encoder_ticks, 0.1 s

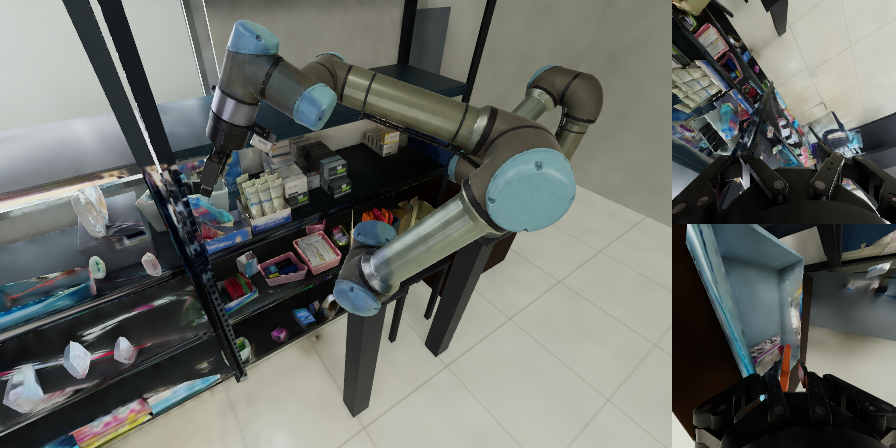R joints -4 -39 131 -210 -33 24, 327 -767 -29, 83 -31 -46, 48 -3 88, 35. L joints 130 -126 113 -103 -83 -16, 155 621 409, 24 38 -89, -85 53 0, 88. Camera -482 711 785, 65 -42 -64, -54 -84 1
2000,1602,3541,-343,1678,2326,35,3526,618,3331,871,1105,1870,88

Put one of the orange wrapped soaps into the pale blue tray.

1982,1575,3565,-315,1687,2296,34,3526,618,3331,871,1105,1870,88
